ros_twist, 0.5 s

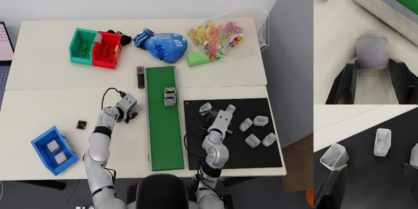R 347 -232 88, 72 -38 -59, -46 -89 1, 67. L 415 117 16, 42 -49 -76, -74 -67 2, 36. Camera 30 8 1008, 39 1 -92, 0 -100 -1

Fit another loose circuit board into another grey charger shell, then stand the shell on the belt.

right_twist: {linear: {x: -0.129, y: -0.190, z: -0.032}, angular: {x: -0.01, y: 0.01, z: -0.54}}
right_gripper: {position: 0.063}
left_twist: {linear: {x: -0.012, y: 0.014, z: 0.078}, angular: {x: 0.01, y: 0.00, z: 0.01}}
left_gripper: {position: 0.022}
